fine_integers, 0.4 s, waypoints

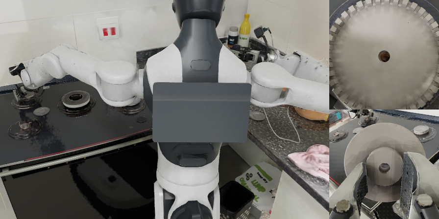R 312 -199 314, 42 91 7, 90 -40 -19, 28. L 516 765 19, 54 48 -69, 64 -77 -3, 93. Camera -937 144 856, 83 -4 -55, -5 -100 0
31213,-19899,31425,-14997,-7690,-14210,2813,51551,76530,1871,-24977,-8858,-10488,9318

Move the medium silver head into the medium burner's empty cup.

31210,-19907,31438,-15000,-7686,-14206,0,51464,76637,1810,-24938,-8855,-10497,5270
